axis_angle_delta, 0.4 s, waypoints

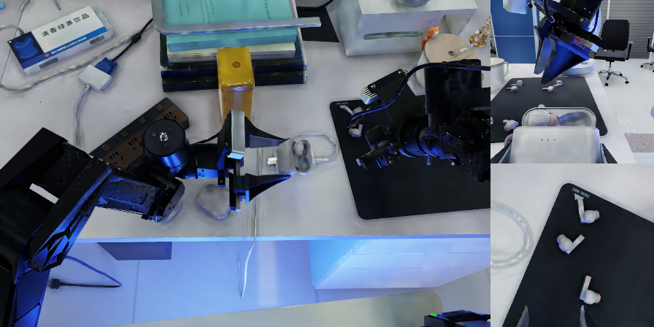R 330 -282 103, 50 9 -86, 38 -92 12, 35. L 307 -109 97, -9 -99 5, -100 9 1, 59. Camera 21 -2 688, 43 -7 -90, -11 -99 3

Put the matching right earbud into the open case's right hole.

right position: -0.5 -4.1 -4.0; rotation: 0.35 -0.46 -0.82 25.0; gripper: 3.5
left rotation: 0.56 0.64 -0.53 0.1; gripper: 1.9
